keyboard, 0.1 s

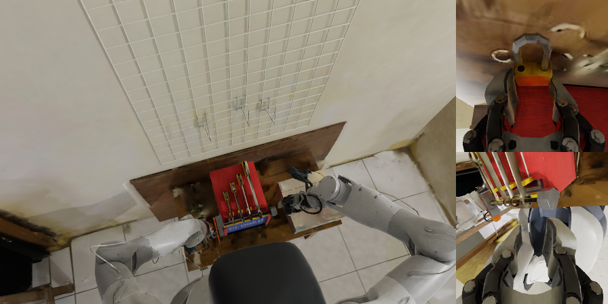R 193 1229 327, -58 81 3, 81 58 -10, 26. L -75 1462 302, 29 92 25, -59 -3 81, 43. Camera 1481, -1 91 41, 100 1 0

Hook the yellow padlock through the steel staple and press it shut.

R> a11 s5 k2 e3 l1 x1 L> a6 r7 s3 i3 e3 j1 x43
